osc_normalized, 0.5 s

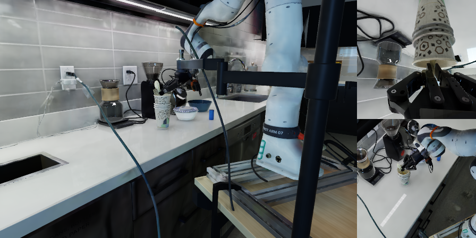R 514 279 187, 2 82 -58, -100 4 1, 13. Camera -613 651 330, 90 -37 -23, -38 -92 0

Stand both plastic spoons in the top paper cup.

[-0.002, -0.002, 0.017, -0.006, -0.005, 0.002, 0.05]
